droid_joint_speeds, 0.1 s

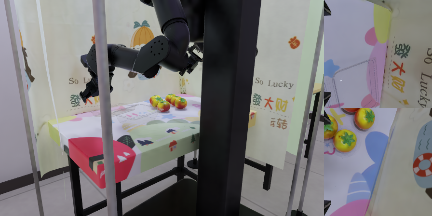R joints 19 -13 -9 -133 32 75 55, 354 -327 176, 53 16 -84, 27 -96 -1, 107. L joints 37 13 21 -131 21 54 -17, 321 317 139, 69 -20 -70, -9 -98 19, 107. Camera -656 837 404, 69 -67 -28, -69 -72 0

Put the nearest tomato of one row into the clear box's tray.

[0.00, 0.00, 0.00, 0.00, 0.00, 0.00, 0.00, 0.00, 0.07, -0.20, 0.11, -0.10, 0.83, 0.81, 0.66, 0.00]
